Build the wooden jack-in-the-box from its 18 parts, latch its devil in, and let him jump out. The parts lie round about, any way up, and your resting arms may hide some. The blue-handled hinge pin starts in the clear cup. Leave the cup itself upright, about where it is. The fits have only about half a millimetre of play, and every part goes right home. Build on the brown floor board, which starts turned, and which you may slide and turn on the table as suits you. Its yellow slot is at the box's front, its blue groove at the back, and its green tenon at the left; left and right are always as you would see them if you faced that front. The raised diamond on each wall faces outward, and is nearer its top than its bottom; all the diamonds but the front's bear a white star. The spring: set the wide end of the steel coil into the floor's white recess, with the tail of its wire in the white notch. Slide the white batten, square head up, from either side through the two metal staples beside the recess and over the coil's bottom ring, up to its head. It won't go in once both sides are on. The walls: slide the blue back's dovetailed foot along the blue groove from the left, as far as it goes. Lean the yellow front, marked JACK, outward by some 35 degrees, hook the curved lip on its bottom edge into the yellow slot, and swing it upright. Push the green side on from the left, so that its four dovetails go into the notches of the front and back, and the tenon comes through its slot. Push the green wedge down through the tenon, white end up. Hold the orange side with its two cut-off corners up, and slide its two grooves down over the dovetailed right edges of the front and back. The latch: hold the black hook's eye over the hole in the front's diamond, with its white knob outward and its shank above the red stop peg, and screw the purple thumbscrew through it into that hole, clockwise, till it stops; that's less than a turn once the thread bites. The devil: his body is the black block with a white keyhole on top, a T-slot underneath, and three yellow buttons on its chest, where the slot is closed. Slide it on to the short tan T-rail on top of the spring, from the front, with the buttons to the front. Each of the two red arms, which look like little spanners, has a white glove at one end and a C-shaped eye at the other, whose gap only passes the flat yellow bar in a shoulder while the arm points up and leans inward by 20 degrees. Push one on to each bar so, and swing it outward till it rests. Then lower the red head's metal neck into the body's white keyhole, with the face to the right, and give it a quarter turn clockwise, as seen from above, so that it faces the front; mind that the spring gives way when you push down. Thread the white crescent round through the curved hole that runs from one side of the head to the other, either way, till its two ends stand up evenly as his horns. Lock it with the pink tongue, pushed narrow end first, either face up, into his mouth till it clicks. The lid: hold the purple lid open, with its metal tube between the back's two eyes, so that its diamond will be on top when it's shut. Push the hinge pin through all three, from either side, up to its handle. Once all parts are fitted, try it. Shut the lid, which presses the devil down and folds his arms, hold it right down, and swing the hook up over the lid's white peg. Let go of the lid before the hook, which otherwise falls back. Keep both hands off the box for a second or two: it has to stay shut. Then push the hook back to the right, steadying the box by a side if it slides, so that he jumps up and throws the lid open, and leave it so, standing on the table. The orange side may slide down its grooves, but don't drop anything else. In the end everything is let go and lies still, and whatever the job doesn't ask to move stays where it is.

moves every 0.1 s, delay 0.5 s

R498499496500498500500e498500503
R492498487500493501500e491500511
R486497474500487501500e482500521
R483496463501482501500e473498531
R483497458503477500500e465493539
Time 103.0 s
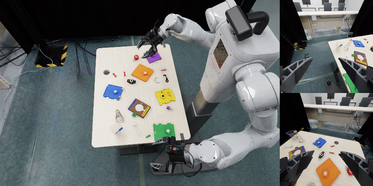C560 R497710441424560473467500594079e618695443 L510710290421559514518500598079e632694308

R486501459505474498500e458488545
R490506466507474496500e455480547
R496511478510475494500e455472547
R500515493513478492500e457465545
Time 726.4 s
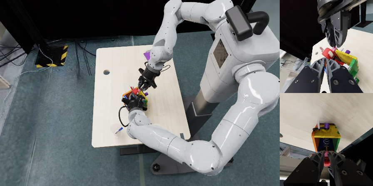C560 R496722381460587473554499416014e548661474 L487722376489542590584552486000e552659275

L498499499
L498499499
L498500499
hold
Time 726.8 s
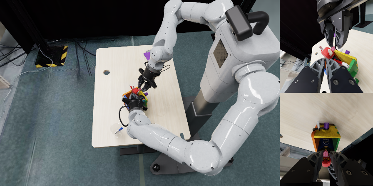C560 R496722381460588473554499416022e548661474 L487722376490542590584552485000e552659275

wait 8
R501497501 L499497493
R503494502 L498494487
R506489505 L497493482
R507486508500501499500 L498493482
R507490513500506497527 L501493485498499499500
R506495517499510496527 L504492488496499498500
R506502521499513494516 L508487488495498498500
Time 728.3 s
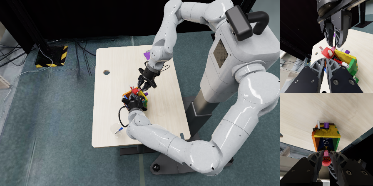C560 R496721381460588473554499416022e548660474 L487721375490542590584552485000e552659275

R506508525499516492500 L510484484494497497500
R506510526499517492500 L510485486495497497500
R505511527500517493500 L508488490496498498500
R505511527501518493500 L505494495
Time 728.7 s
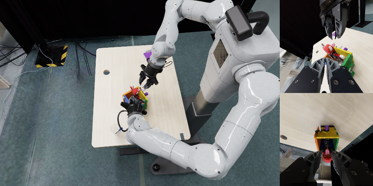C560 R499717385461589475549497413039e550658477 L487719368489544589585550485000e555656271

R506511527500518493500 L502497498
R505510526500518494500e506491507
R505511528501518494500e505491507
R506511527502518494500
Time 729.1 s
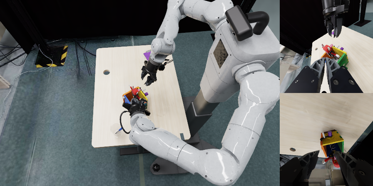C560 R502720394466592482528492404048e553656480 L490714363487551585588546485000e559651266

R506511527502518494500
R506511526502518495500
R505511527502518496500
R506511527502518496500
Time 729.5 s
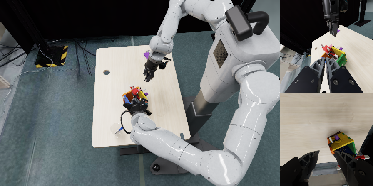C560 R504724404471595490502490401048e556654482 L490713362488552584588546485000e560650265

R506511528502519496500
R506511527503519496500
R506511527503519496500
R506511526503518497500e502492503
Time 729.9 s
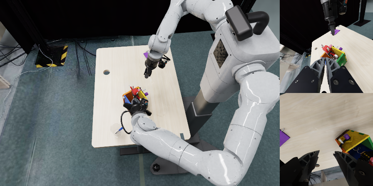C560 R506728415477597499475493403048e558653484 L491713362488552584588545485000e560649265

R506511527504518498500e501492503
R506510527504518498500
R507510527504519498500
R507511528505519499500
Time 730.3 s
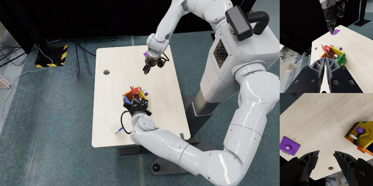C560 R508732425483598507450498413048e560652485 L491713362488552584588545485000e560649265

R507511527505518499500
R508512527505518499500
R508512527505519499500
R509512527506518500500
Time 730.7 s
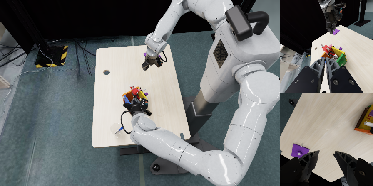C560 R510736435489598515429503429048e561651486 L491713362488552584588545485000e560649265

R508511527506518500500e498495501
R509511527506518500500e498495500
R505509529507518502500
R506510527507518502500
